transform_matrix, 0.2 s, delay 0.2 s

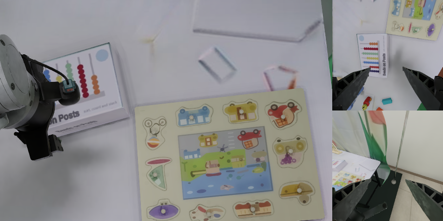R 354 -396 328, 75 31 -58, 38 -92 0, 78. L 345 280 153, 14 4 -99, -95 -28 -15, 76. Camera 154 6 858, 27 13 -95, 4 -99 -12
right matrix: 0.536 0.382 0.753 0.354 0.220 -0.924 0.312 -0.396 0.815 -0.001 -0.579 0.328; gripper: 0.078
left matrix: 0.287 -0.947 0.142 0.345 -0.958 -0.284 0.045 0.280 -0.002 -0.149 -0.989 0.153; gripper: 0.076

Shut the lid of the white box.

left matrix: 0.287 -0.946 0.151 0.351 -0.958 -0.283 0.045 0.282 0.001 -0.158 -0.987 0.161; gripper: 0.078
